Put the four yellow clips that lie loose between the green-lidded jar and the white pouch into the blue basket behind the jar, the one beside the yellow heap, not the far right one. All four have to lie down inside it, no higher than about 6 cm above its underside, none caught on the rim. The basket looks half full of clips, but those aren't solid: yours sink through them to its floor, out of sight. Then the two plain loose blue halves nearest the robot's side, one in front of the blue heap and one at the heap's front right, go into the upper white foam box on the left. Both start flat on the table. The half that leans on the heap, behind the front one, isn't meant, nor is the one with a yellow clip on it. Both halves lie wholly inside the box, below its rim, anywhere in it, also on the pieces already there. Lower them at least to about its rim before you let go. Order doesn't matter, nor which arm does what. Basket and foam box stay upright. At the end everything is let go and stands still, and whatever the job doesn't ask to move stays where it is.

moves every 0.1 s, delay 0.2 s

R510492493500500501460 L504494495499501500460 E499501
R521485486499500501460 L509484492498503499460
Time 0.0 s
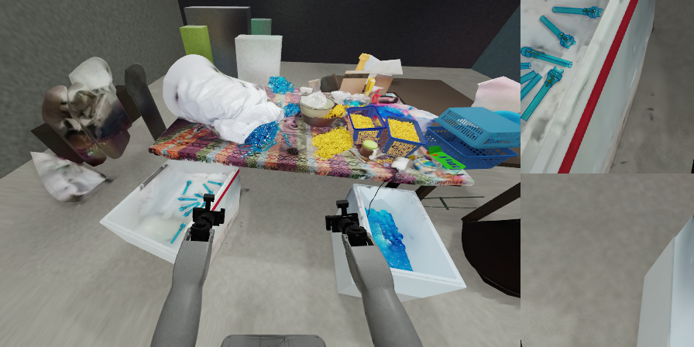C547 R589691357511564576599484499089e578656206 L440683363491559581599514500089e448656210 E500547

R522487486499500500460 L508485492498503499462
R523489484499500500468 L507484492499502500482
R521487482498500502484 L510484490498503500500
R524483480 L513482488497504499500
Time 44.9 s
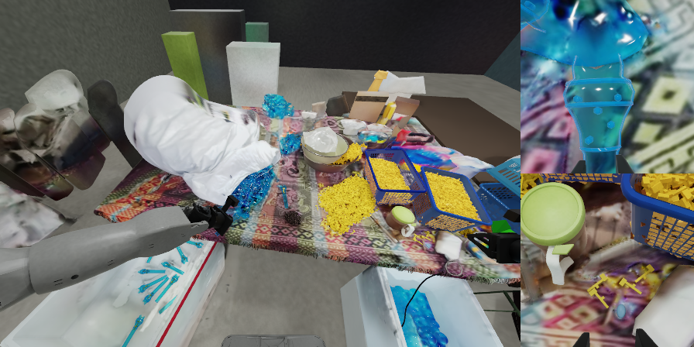C546 R665633311499571571600500501022e645609167 L467670341532585542574504433014e372584253 E500547

L474507481
L474505479498500500490
L469503477
L474502486
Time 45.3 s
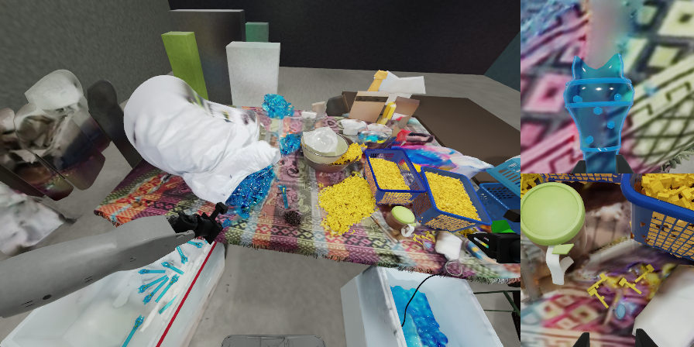C546 R665633311499571571600500501022e645609167 L458672334532585541574504433014e367581244 E500547

L474504484
L476503481499500499490
L470504476
L474504484
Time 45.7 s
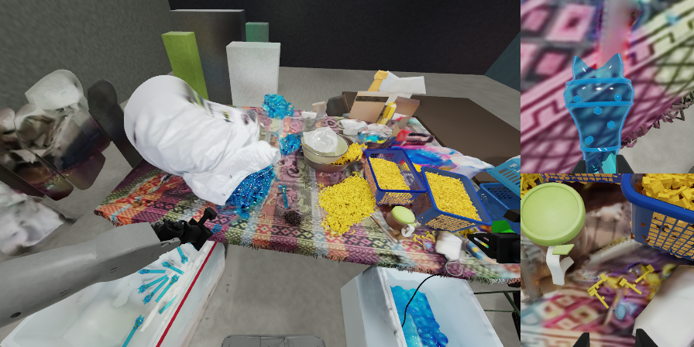C546 R665633311499571571600500501022e645609167 L448673328532586541575504433014e363576237 E500547

L474504485499499501490
L476503481
L469504477498499500490
L474504482
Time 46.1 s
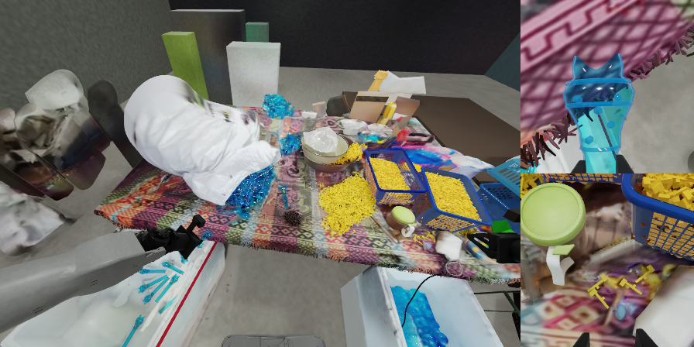C546 R665633311499571571600500501022e645609167 L439674322532586540574504433014e360572229 E500547

L476503485
L474502483
L467504478
L473504482
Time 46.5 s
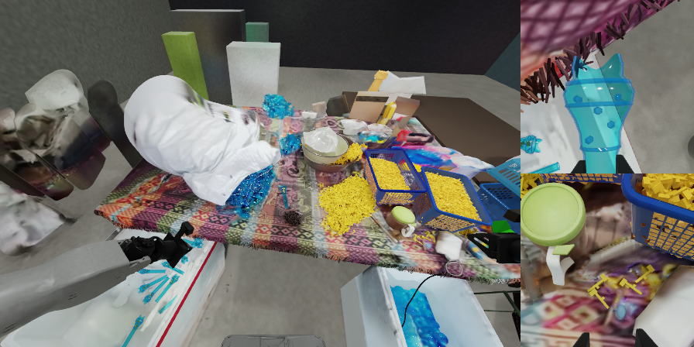C546 R665633311499571571600500501022e645609167 L430676315532586539575503434014e358567222 E500547

L476506483498499500490
L475507482
L468509479
L473507483
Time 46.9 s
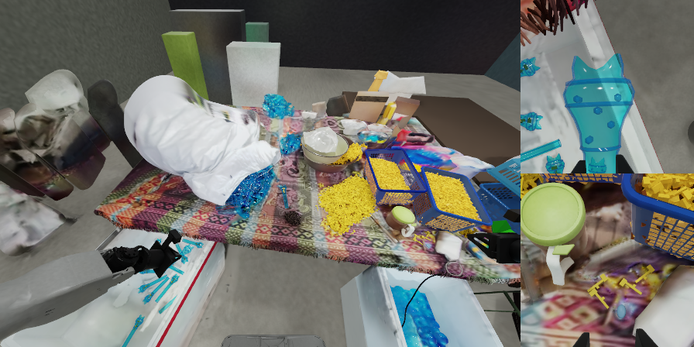C546 R665633311499571571600500501022e645609167 L421678309533586538575501433014e357563216 E500547

L475510484498499501490
L476513484
L472516481
L477512484
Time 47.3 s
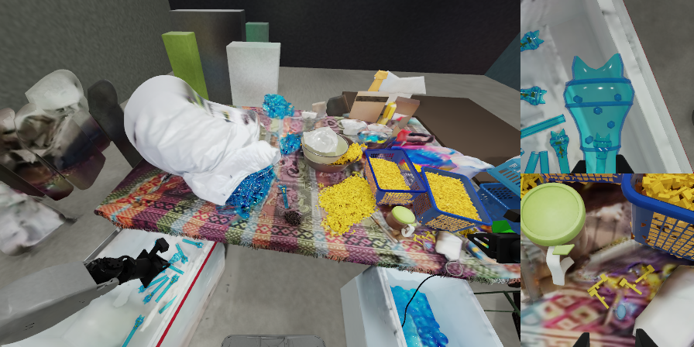C546 R665633311499571571600500501022e645609167 L411681303532587538575501434014e356560212 E500547

L479515485
L480520486499500500490
L476524483
L484518485
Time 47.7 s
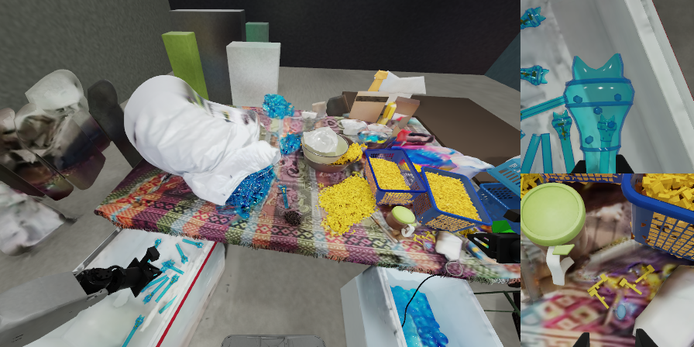C546 R665633311499571571600500501022e645609167 L402688297531587538575502434014e356559210 E500547

L489520489
L488526491
L485532489
L490522488
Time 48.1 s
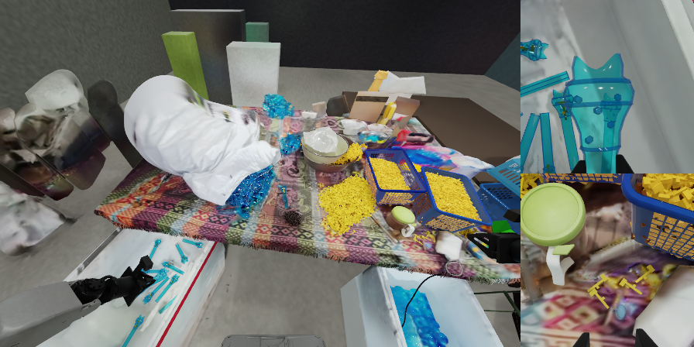C546 R665633311499571571600500501022e645609167 L396696293531587537575501434014e356561211 E500547

L492523490
L493528493
L491536493e506526505
L496524491e504519499
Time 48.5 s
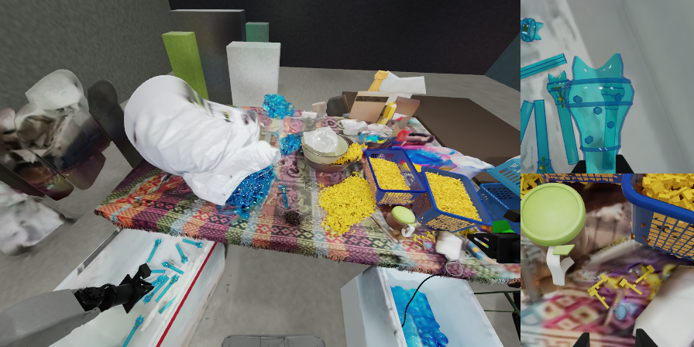C546 R665633311499571571600500501022e645609167 L391707290531588537575502434014e357566214 E500547

L494530490e506523499
L491541486e508530502
L490549482e510535504
L495546481497500499490e510532504
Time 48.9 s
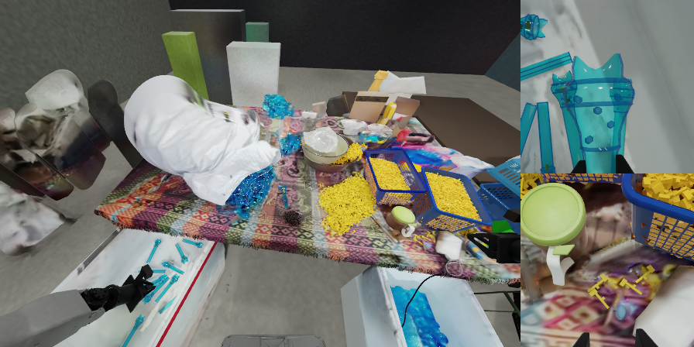C546 R665633311499571571600500501022e645609167 L389713291530587538575503434014e359573216 E500547

L498538483e509527504
L499526488
L499515496
L497510501
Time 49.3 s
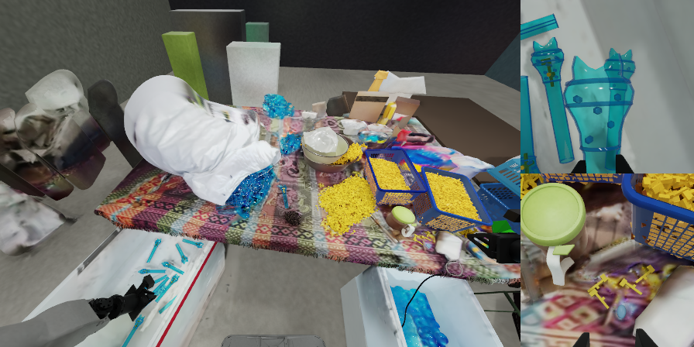C546 R665633311499571571600500501022e645609167 L388728284531588535575499434014e362582217 E500547

L496509499
L500508499
L500508498
L499507497
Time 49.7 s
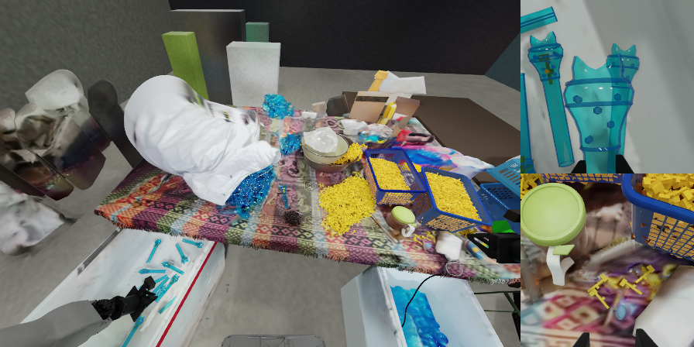C546 R665633311499571571600500501022e645609167 L387731285531588536576501434014e363585218 E500547

L499507497
L499505497
L500503497
L500501498
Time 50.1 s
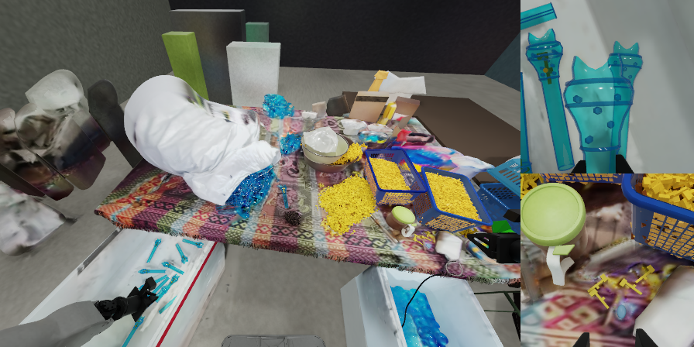C546 R665633311499571571600500501022e645609167 L386734285531588536576501434014e364587219 E500547

L500500498
L500500498
L500500498
hold
hold
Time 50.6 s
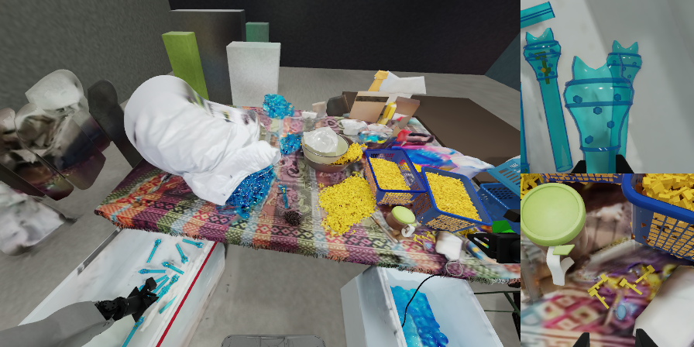C546 R665633311499571571600500501022e645609167 L386734285531588536575500434014e364588219 E500547

hold
hold
L500499499500500500522
L500499500500500500522
L500499500500500500518
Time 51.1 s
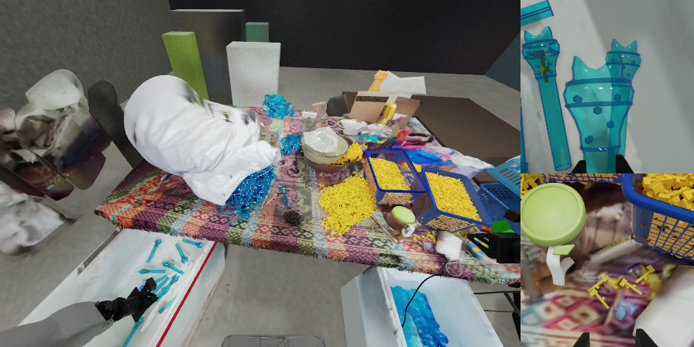C546 R665633311499571571600500501022e645609167 L386734285531588536575500434017e364588219 E500547

hold
hold
hold
hold
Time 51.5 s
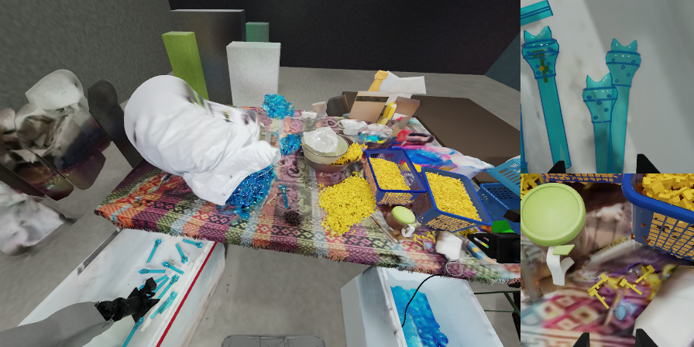C546 R665633311499571571600500501022e645610167 L386734285531588536575500434034e364587219 E500547

R499509505500505502500 L502484502
R497520510501510504500 L505469504
R493523513502512506500 L505461506
R495520513502512505500e487518510 L500459509
R496519513502511505500e493510509 L501458512
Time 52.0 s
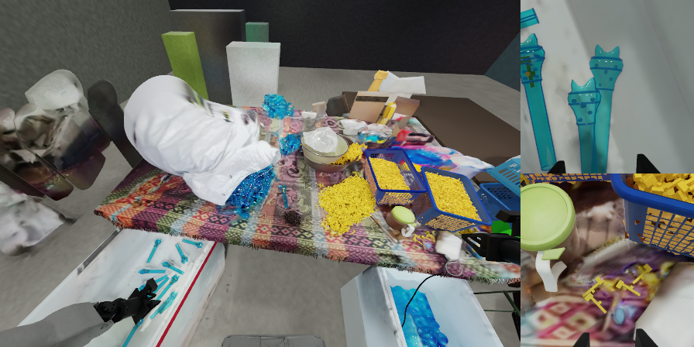C546 R664640314505570571599503490022e641616170 L390727283533588534575498434034e362582217 E500547

R497519512501510503500 L504458510
R499511509501507502500 L501471507
R495513510502507504500e497505507 L500472507
R496520510501510504500e499503507 L502467507
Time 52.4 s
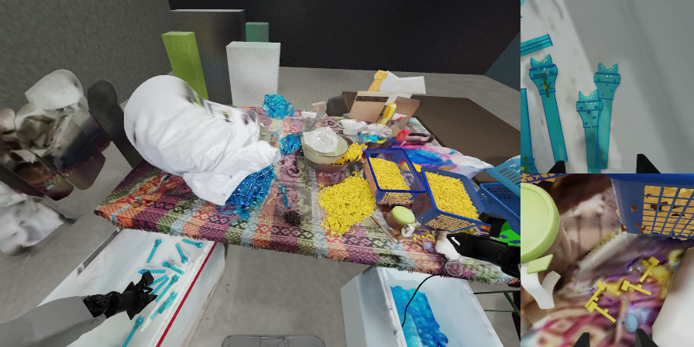C546 R662648318512570571597508476022e636623174 L391713286532588535575499434034e358572214 E500547

R498522511501511503500 L507459509
R497513510502507503500 L501469509
R497515511502507503500e499503509 L500470507
R498522512501509503500e502501510 L503467505
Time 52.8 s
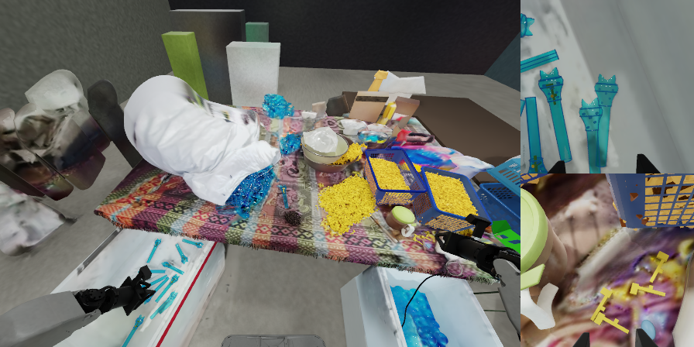C546 R661656321517570570593513464022e633627177 L393702289532588536575500434034e357564211 E500547

R500522512500509502500 L507465505
R500515512502507503500 L501470508
R499513510502505503500e499503509 L500475507
R501513507501503502500e506497506 L502479504
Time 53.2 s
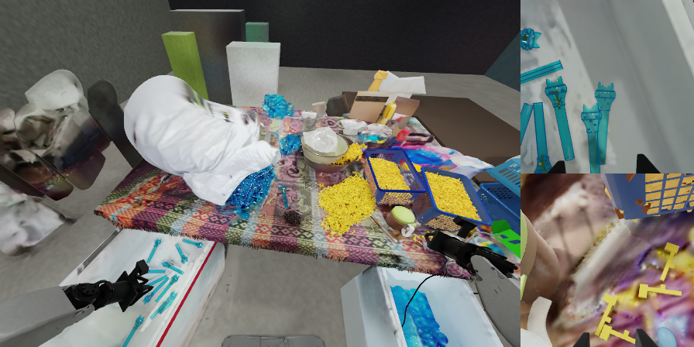C546 R661664325523570568587516454022e632629181 L395692290531588535575500434034e356557209 E500547

R503510505500502500500 L502482504
R504506504 L501484504
R501505505 L500487504
R500505504500501500500 L501488504
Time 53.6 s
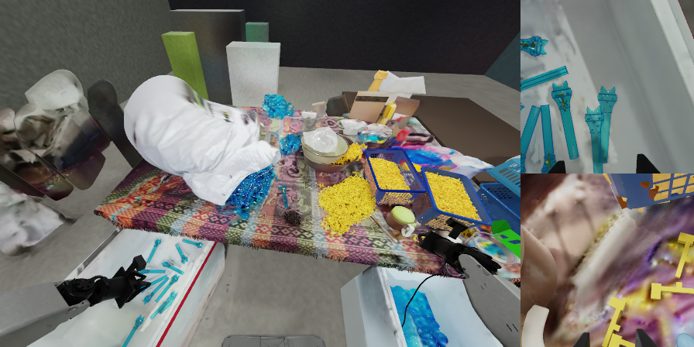C546 R661670327524570568585518451022e631630183 L396686290531588535575500434034e356554207 E500547

R501505504e504497504 L500488504
R502504504501502501500e505497504 L501488503
R501505503 L500488503
R502502502 L500491503
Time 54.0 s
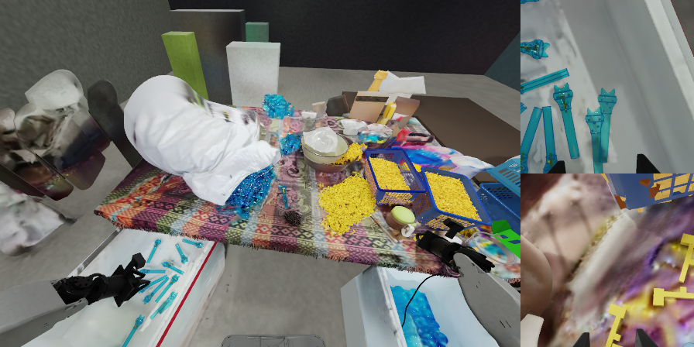C546 R660673328524570567585519450022e631631184 L396683291531588535575500434034e356552206 E500547

R502499503 L500494503
R501498502 L500496502
R500498501 L500496502
R501498501 L499496502
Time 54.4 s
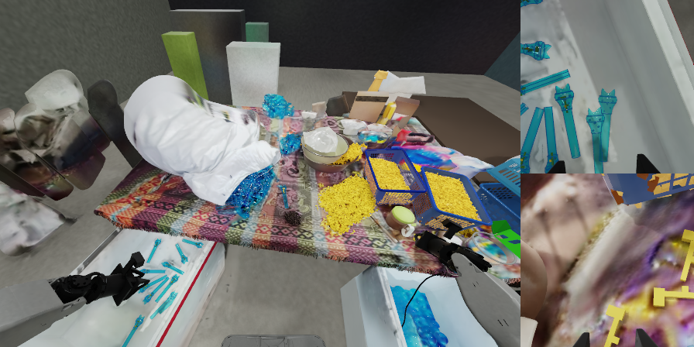C546 R661674329525570567584519449022e632631184 L396682291531588535575500434034e356551206 E500547

R501498501 L499497502
R500498501
hold
hold
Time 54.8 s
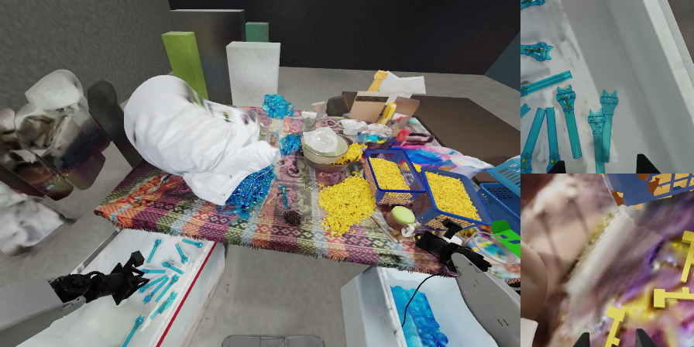C546 R661673329525570567584519449022e632631185 L396681292531588535575500434034e356551206 E500547

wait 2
R501501502
R503502505
R503501504
R503500505
R503502505
R502502504
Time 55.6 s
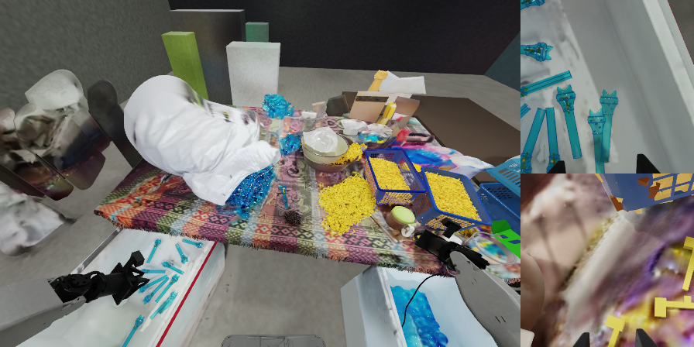C546 R662674330525570567584519449022e632631186 L396681292531588535575500434034e356551206 E500547

R503501505
R503502506
R503501504
R503500503
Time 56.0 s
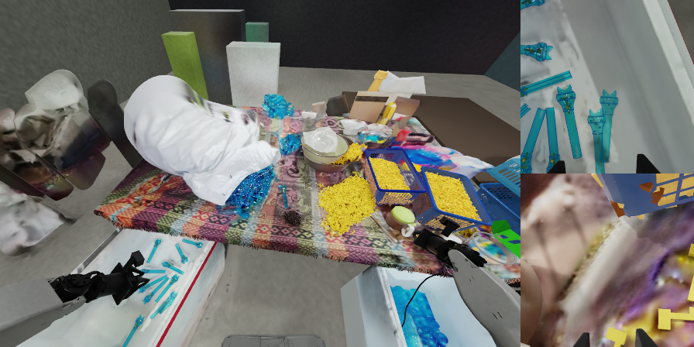C546 R662676332524570567584520449022e632631188 L396681292531588535575500434034e356551206 E500547

R502501503
R502502502
R501501501
R501501500
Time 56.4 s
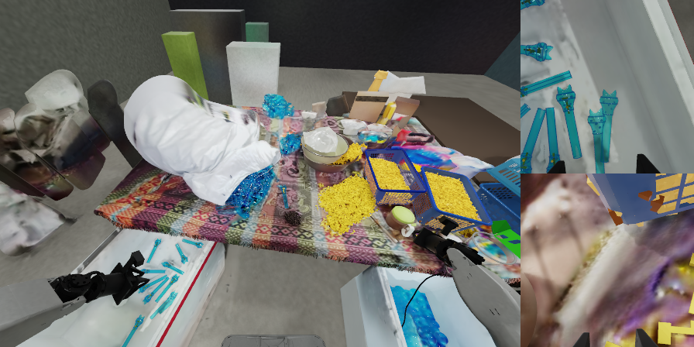C546 R663677333524570567584520449022e633631189 L396681292531588535575500434034e356551206 E500547

R500501500
R500501500
R500501500
R500502500
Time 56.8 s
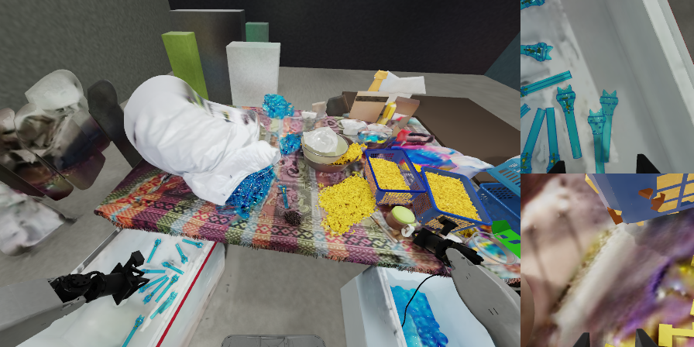C546 R663677333524570567584520449022e633631190 L396681292531588535575500434034e356551206 E500547

hold
R500502500
R500503499
R500500500
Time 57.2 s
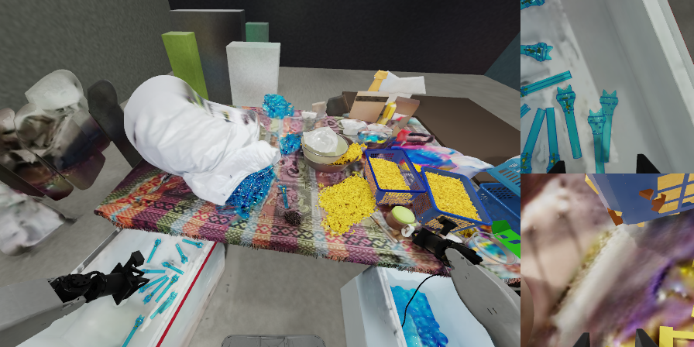C546 R663678334525569568584520449022e633631190 L396681292531588535575500434034e356551206 E500547

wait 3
R500501500
R500502500
R500502500
R500502499
R500502499
R500502499
R500502499
R500502498
R500501499
